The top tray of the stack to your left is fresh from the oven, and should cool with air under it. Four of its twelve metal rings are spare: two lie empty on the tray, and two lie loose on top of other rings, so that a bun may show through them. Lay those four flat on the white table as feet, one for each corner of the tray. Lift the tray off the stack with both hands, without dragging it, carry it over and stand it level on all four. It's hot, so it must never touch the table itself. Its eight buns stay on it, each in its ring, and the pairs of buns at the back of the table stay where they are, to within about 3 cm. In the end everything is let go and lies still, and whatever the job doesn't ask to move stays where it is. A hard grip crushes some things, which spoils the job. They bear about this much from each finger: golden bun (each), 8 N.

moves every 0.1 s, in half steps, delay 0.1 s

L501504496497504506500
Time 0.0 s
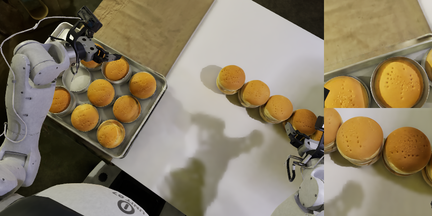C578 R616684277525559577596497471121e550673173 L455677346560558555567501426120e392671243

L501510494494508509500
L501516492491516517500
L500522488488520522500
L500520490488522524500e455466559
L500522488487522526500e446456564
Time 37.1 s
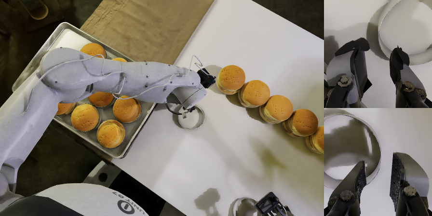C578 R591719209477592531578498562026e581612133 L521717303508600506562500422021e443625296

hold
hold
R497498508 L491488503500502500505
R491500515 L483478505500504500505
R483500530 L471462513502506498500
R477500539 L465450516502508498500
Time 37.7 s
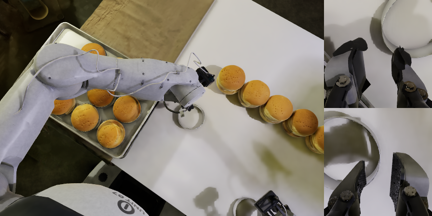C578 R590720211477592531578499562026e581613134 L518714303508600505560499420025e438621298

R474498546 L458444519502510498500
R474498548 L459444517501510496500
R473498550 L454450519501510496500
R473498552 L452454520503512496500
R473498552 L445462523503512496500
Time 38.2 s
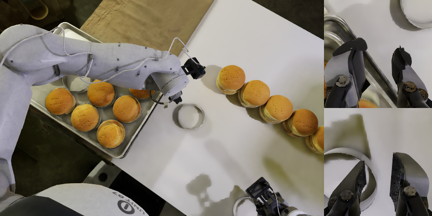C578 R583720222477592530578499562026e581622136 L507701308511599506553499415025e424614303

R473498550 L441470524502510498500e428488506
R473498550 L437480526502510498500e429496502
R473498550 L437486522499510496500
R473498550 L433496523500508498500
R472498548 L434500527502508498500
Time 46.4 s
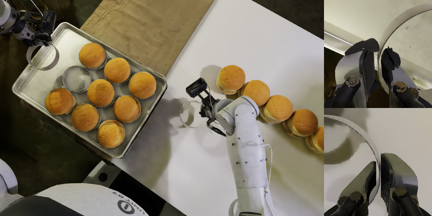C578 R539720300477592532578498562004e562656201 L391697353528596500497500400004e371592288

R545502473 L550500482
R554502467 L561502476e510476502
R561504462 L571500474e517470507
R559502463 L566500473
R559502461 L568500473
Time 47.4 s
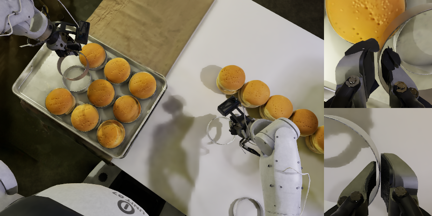C578 R569720282477592532578498562004e573651186 L425696342529596500498501400004e378583290

R561502462 L568502469
R563504462 L568502471
R563504462 L568502471
R563504462e522472479 L568502471
R563502462e523470482 L568502469
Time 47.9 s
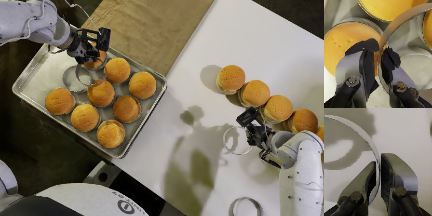C578 R583720274476592532578498562004e577648180 L440696337529596500498501400004e384581293

R566502460 L568502471
R566502460 L568504471e526508515
R563502462 L568504471e526510515
R565500462 L568502469
R563500464e532436501 L568502471
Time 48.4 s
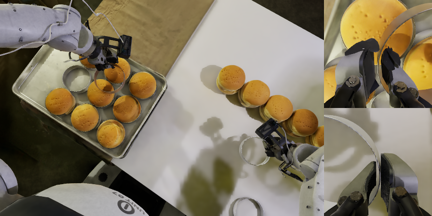C578 R598720265476592532578498562004e582641177 L457696331529596500498501400004e393581297

R568504459e533424510 L568502471
R573506456 L568502471
R570516459 L568502471e536512512
R563526462e506458546 L566502471e534516512
R550540470e495484552 L568502471
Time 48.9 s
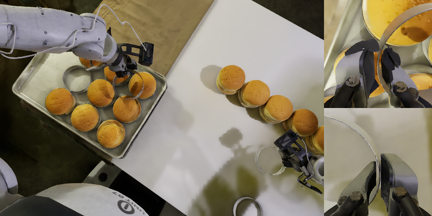C578 R613723257475591533579499562004e586630180 L474696324529596500497501400004e404581300

R541548475495498495498 L568502473
R516544487 L567502475
R501540492 L567502475
R498526498 L567502475
R497516495 L567504475e541524507
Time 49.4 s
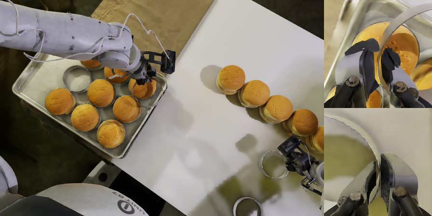C578 R618732254477592532578498562004e584631189 L491696318529596500497501400004e416583301

R499508496 L565510475e541530507
R498504498e498492512 L568514473
R498504498e500490514 L566518473
R503502496 L565522477
L561528476
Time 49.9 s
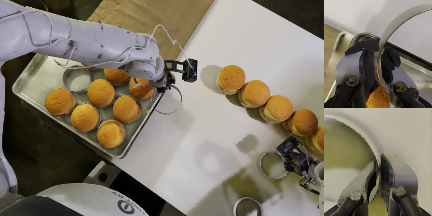C578 R618733253477592531578498563004e583631190 L510700312529596500497501400004e429590301

R497498504 L561530476e549544496
L559536478e545550496
L557540477
L550548478
L548552480
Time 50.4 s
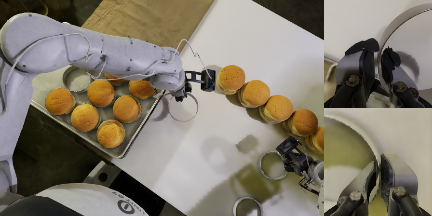C578 R618733253477592531578499563004e583631191 L523708308529596500496501400004e441600299

L539558484
Re498492512 L533562485
Re498492514 L520570489
R503500496 L512574492e519570481
L503568496e511564484
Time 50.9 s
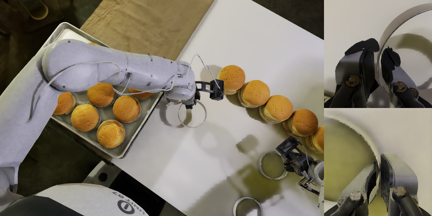C578 R618733254477592531578498563004e583630192 L530723305529596500496501400004e450612295

L499558496
L500540498
L498532500
R500500502500500500524 L498518498500498502523
R500500502500500500524 L496508497498498502523
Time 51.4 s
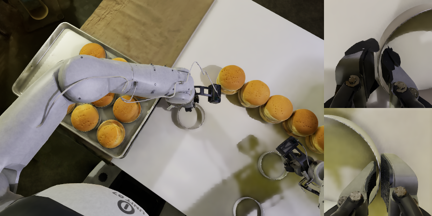C578 R618733254477592531578499563009e583630192 L530733305529596500497500400007e452621292

R502500500500500500518 L498502500498500500518
hold
hold
L496502501
hold
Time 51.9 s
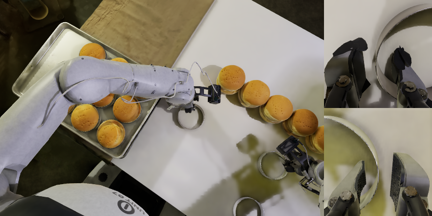C578 R618733254477592531578498562027e584628191 L530733305529596499497500400025e452620292

R498488500 L498488500
R498474500 L500474498
R502448502 L502448500
R503432505e522438475 L502434500
R505438507e515444484 L504440501
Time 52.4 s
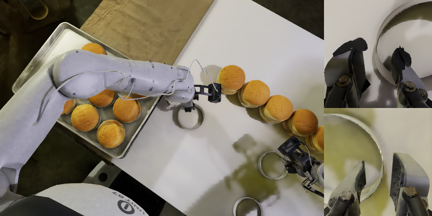C578 R617725253476592531578499562027e586624189 L530725304529596499497500400025e450617294

R506454501 L504456501
R504478499 L500478500e488494508
R502490502 L500490500e491504505
hold
L501500496
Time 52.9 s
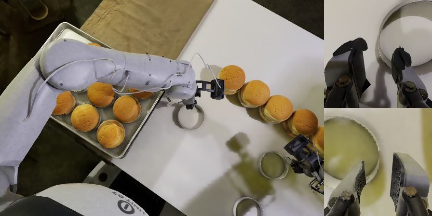C578 R618719254477592531578499563027e588617187 L530719305529596499497500400025e447612297

hold
hold
L489492502500498500500
L481482505500496500500
L468464511500492500500
L460452511500490500500
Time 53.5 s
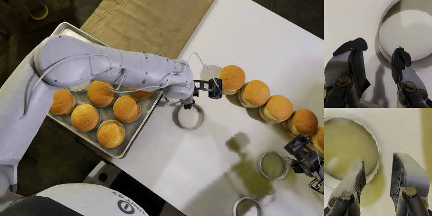C578 R618719254477592531578499563027e588617187 L525715306529596500501500400025e442608299

L453448512500490500500
L453448512500492500500
L451448512500492500500
L451450512500490500500e435472513
L447456513500488500500e431480513
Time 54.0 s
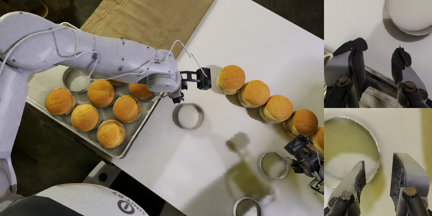C578 R618719254477592531578499563027e588617186 L514704309528596503509500400025e429600303

L447460513500490498500
L443466515500490498500
L438474516500490500500
L432484517500490500500
L432490519500490500500
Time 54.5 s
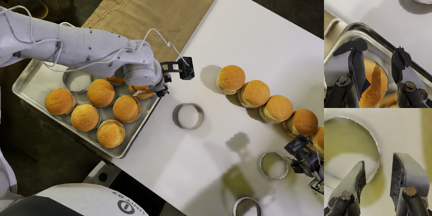C578 R618719254477592531578499563027e588617186 L499697313528596505518500402025e413596304

L432496519500488500500
L434500517500490500500e430510492
L432502517500490500500e429514488
L433502515498488500500
L433502515500490500500
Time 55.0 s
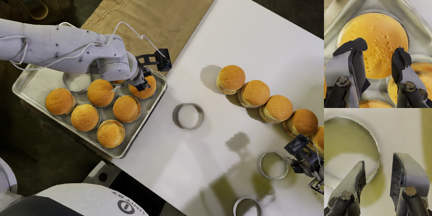C578 R618719254477592531578499563027e588617186 L482697317527596508528500404025e396596301

L432502517500490500500
L433502515500490500500
L434502517500490498500
L435502515498490498500e436514471
L432500517500490500500e439516467
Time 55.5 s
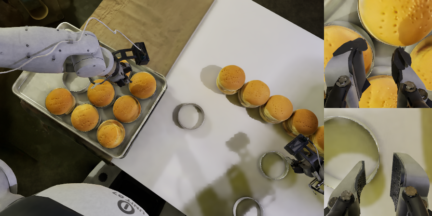C578 R618719254477592531578499563027e588617186 L465697322527596511536500407025e382597295

L433502515500488500500
L435502515498490500500
L433502515498490500500
L432502519500488500500
L432502519500488500500
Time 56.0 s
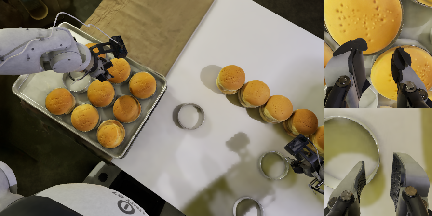C578 R618719254477592531578499563027e588617186 L447698326526596513545500410025e369600287

L432502517500490500500
L432502519500490500500
L432502519500488500500
L432502521500488500500
L432502519500488500500
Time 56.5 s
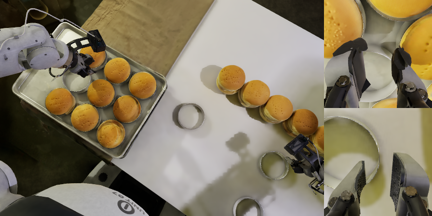C578 R618719254477592531578499563027e588617186 L431698330524596515552500415025e359602278

L432502521500488500500
L436502518500490500500
L457500513502494500500
L468500511502496498500
L470500511500496498500
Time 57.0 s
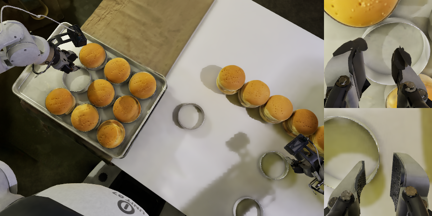C578 R618719254477592531578499563027e588617186 L418699333523596516557500418025e354604271

L467502513
L474500510
L481500507
L485500508
L487502506
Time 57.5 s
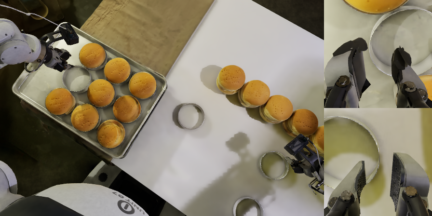C578 R618719254477592531578499563027e588617186 L412700335523596516559500419025e353604268

L485502506
L485502506
L485502506
L491502503
L496500501
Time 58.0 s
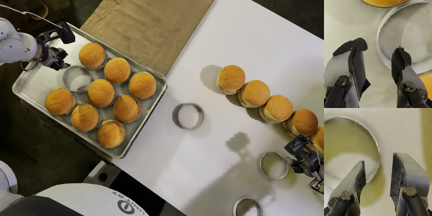C578 R618719254477592531578499563027e588617186 L409700336523596517559500419025e352604268

hold
Le501492504
L500512502
L500528500
L497546504
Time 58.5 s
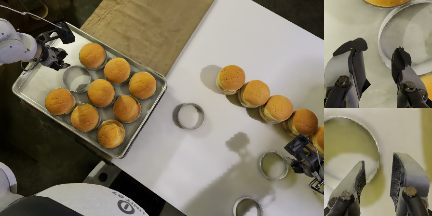C578 R618719254477592531578499563027e588617186 L409702337524596517559500419025e353604269

L495558503
L494554499
L496544497
L498534500
L500530500
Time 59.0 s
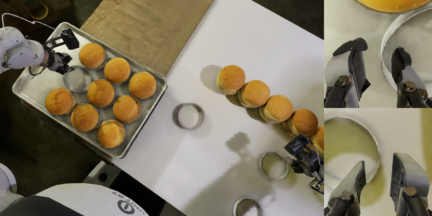C578 R618719254477592531578499563027e588617186 L408713337523596517559500419025e357604275

L500518500500498500475
L500506498500498500475
L502502498500498500486
hold
hold
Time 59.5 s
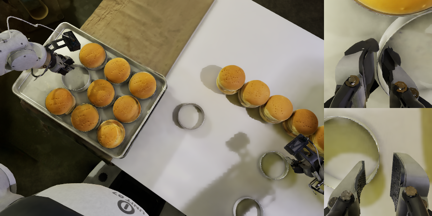C578 R618719254477592531578499563027e588617186 L408716337523596518560501420004e358604276

hold
L502488498
L502478498
L501454504
L503438505
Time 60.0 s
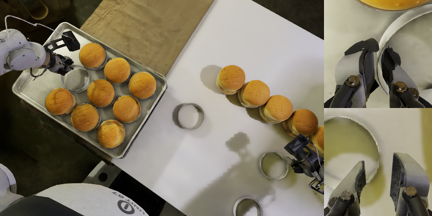C578 R618719254477592531578499563027e588617186 L408710336522596516560500420004e356604273

L505428507
L505428507
L505444509
L505460507
L503478505
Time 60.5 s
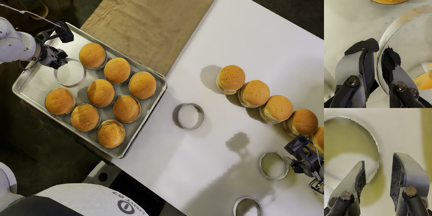C578 R618719254477592531578499563027e588617186 L408698337522596517560500420004e352604267

L501490504
L502496502
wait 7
L513500496
L526500490
L550500482
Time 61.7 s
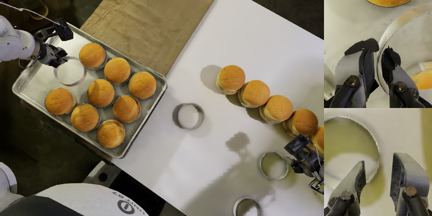C578 R618719254477592531578499563027e588617186 L410697336523596518560501420004e352604268

L563500476
L570500469
L569502467
L567502465
L567502465
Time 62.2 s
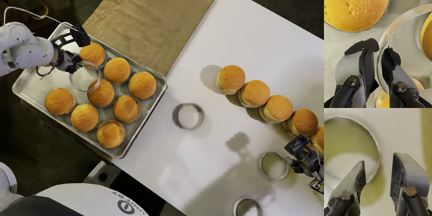C578 R618719254477592531578499563027e588617186 L426696330523596518561501420004e356603273

L565502462
L566502460
L564504458
L562504458
L560502456
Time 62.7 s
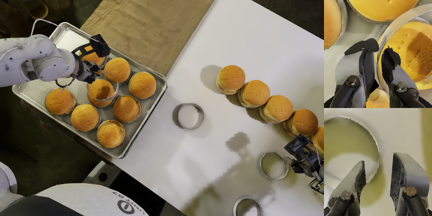C578 R618719254477592531578499563027e588617186 L442696321523596518561501420004e362602281

L561502454
L559502453e529514529
L559502451e531518530
L556504447
L556502445
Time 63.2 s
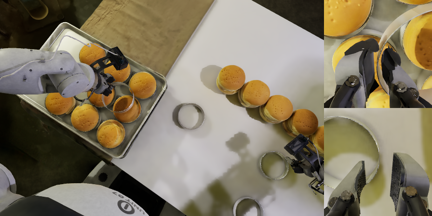C578 R618719254477592531578499563027e588617186 L456696310522596518561501420004e370604288

L555502449
L554502446
L552502444
L552502442
L551504442
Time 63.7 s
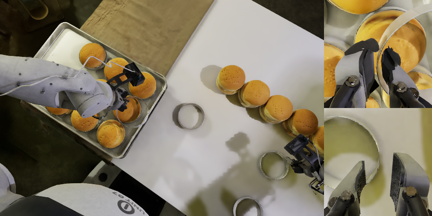C578 R618719254477592531578499563027e588617186 L469696297522596518561501420004e382607296

L549506441e551532521
L547512441e554538519
L545516437
L543520436
L538522444
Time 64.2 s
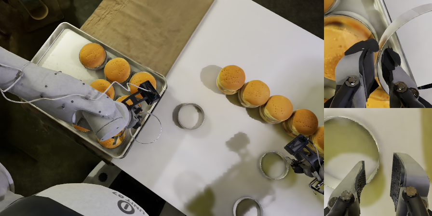C578 R618719254477592531578499563027e588617186 L481699283524596516559499420004e398610301

L522514467
L522514479510500504497e623410515
L527524470510502504497e619450502
L532532457506504501497
L533536451
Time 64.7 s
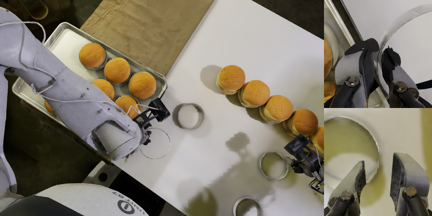C578 R618719254477592531578499563027e588617186 L488704271523596517560500420004e422601304

L529544450
L526550452
L519558459
L517562462
L511570473e550540478
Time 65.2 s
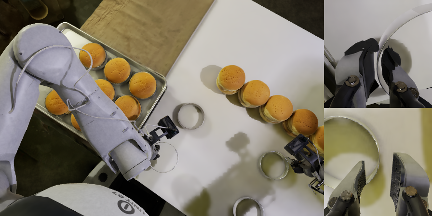C578 R618719254477592531578499563027e588617186 L494716261523596518559500420004e439610300

L507572481e549532476
L501564494
L498556498
L500542500e529506483
L500532500e535494484
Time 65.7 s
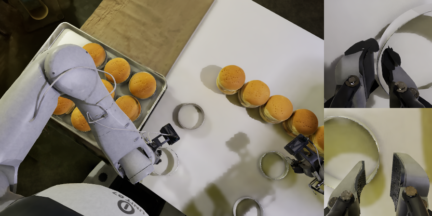C578 R618719254477592531578499563027e588617186 L495732257523596516560500420004e447617296

L501514504502502500523
L501506506502500500523
L502502502500500500518
hold
hold
